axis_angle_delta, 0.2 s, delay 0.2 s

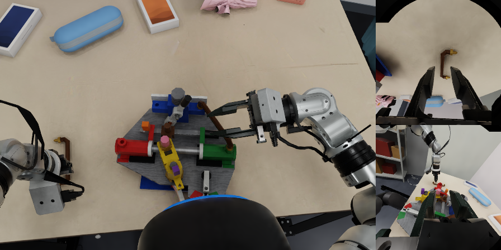R 284 -54 215, 2 98 -18, 95 4 31, 28. L 295 270 49, 26 1 -97, -7 100 0, 32. Camera 37 23 696, 46 -5 -89, -11 -99 0

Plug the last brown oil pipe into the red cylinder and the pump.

right position: -0.6 1.6 1.1; rotation: -0.18 -0.98 0.09 21.1; gripper: 2.8
left position: 0.0 0.0 0.0; rotation: 0.23 -0.83 0.52 0.1; gripper: 3.1
